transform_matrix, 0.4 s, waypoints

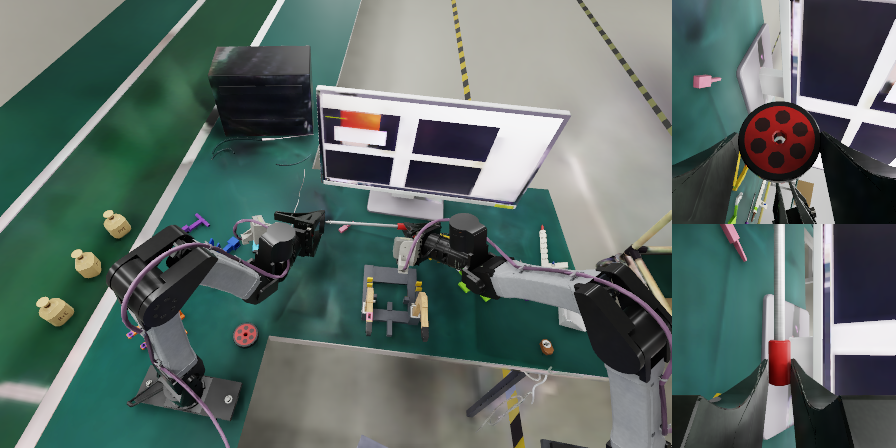R 441 5 116, 49 81 -31, 51 2 86, 16. L 410 226 127, 96 -10 -26, 26 -3 97, 59. Camera -141 80 869, 60 11 -79, 18 -98 0
right matrix: -0.704 0.513 0.490 0.441 0.580 0.017 0.815 0.005 0.410 0.858 -0.310 0.116; gripper: 0.016
left matrix: 0.108 0.255 0.961 0.410 0.994 -0.030 -0.104 0.226 0.002 0.966 -0.257 0.127; gripper: 0.059

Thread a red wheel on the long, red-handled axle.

right matrix: -0.706 0.513 0.488 0.441 0.578 0.019 0.816 0.005 0.410 0.858 -0.310 0.116; gripper: 0.000
left matrix: 0.107 0.255 0.961 0.411 0.994 -0.023 -0.105 0.219 -0.005 0.967 -0.256 0.128; gripper: 0.018
